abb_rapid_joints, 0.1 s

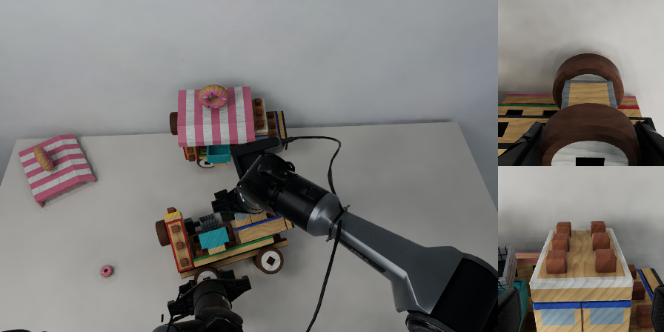R joints 47 109 -94 -14 61 38, 342 0 159, 34 9 -94, 24 -97 0, 75. L joints -69 96 -46 49 51 60, 218 85 71, 57 14 -81, -26 96 -2, 51. Camera 14 15 800, 54 -3 -84, -5 -100 0
T_ROB_R: MoveAbsJ [47.1,108.5,-93.5,-13.7,61.2,37.6], vmax, fine, tool0;
T_ROB_R: g_MoveTo 75.1;
T_ROB_L: MoveAbsJ [-68.7,95.6,-45.5,48.8,50.9,59.8], vmax, fine, tool0;
T_ROB_L: g_MoveTo 50.7;

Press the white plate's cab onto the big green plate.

T_ROB_R: MoveAbsJ [46.8,110.4,-93.5,-13.0,60.1,36.9], vmax, fine, tool0;
T_ROB_R: g_MoveTo 75.9;
T_ROB_L: MoveAbsJ [-69.3,96.7,-45.8,49.1,51.6,59.5], vmax, fine, tool0;
T_ROB_L: g_MoveTo 10.2;
